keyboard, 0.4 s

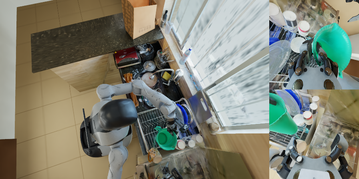R 284 1057 -239, 65 58 50, 62 -2 -78, 121. L 301 1067 2, 25 64 -73, -75 -35 -57, 9. Camera 1361, 0 94 33, 100 0 0

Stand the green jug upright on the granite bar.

L> r2 x9
